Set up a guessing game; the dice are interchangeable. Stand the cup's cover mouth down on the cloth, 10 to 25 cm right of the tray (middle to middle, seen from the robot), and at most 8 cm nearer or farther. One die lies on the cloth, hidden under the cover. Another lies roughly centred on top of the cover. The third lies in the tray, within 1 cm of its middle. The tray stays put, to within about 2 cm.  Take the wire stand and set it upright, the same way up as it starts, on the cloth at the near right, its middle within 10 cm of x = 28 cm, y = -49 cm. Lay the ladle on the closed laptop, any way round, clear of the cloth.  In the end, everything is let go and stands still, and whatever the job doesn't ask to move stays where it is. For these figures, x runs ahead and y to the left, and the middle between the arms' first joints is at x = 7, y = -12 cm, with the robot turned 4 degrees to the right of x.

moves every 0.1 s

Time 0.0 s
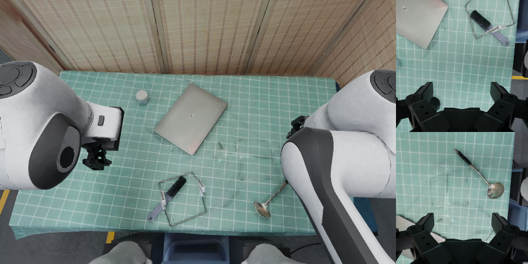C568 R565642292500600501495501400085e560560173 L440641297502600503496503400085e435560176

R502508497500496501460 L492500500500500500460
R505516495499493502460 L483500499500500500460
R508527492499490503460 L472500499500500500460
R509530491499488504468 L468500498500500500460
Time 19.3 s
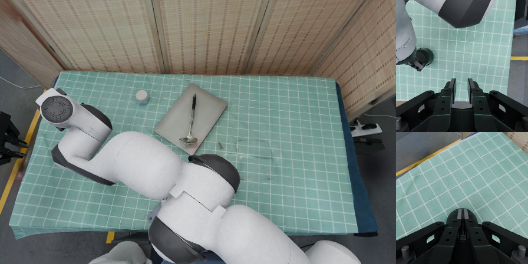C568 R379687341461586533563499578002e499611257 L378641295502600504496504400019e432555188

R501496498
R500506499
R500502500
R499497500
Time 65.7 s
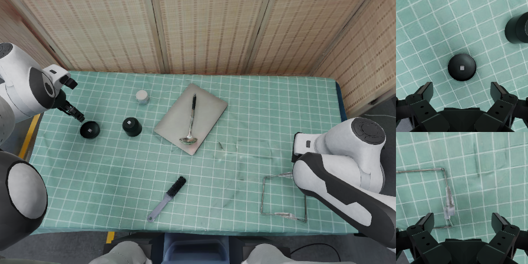C568 R590688295500600500527500596085e576553204 L382682342500600500586500449085e427560250

hold
hold
hold
hold
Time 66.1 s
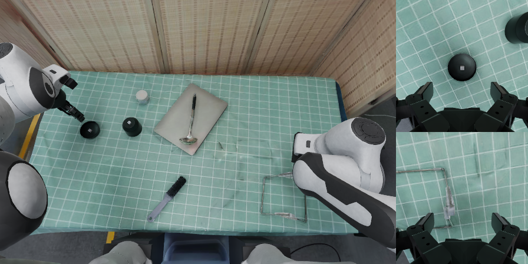C568 R590688295500600500527500596085e576553204 L382682342500600500586500449085e427560250

done
